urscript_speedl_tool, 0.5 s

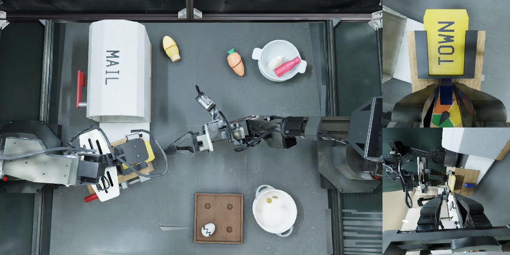R -50 706 23, -97 11 -22, 7 98 16, 26. L -189 713 -9, 10 99 3, 35 0 -94, 16. Camera 851, 1 99 11, 100 -1 0

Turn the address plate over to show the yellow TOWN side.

speedl(in_tool([0.006, -0.110, -0.032, -0.46, 0.12, -0.54]), a=5) # right
rq_move(145) # right
speedl(in_tool([-0.009, -0.005, 0.000, 0.07, 0.01, -0.66]), a=5) # left
rq_move(255) # left
